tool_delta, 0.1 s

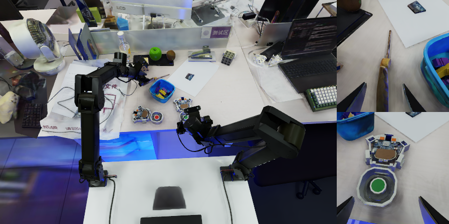R 93 788 430, -15 60 79, 98 -4 21, 87. L -140 778 708, 68 65 36, 47 -1 -88, 45. Camera 830, -2 85 52, 100 2 0

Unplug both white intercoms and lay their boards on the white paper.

R513497500501505504501 L500500500500500500501
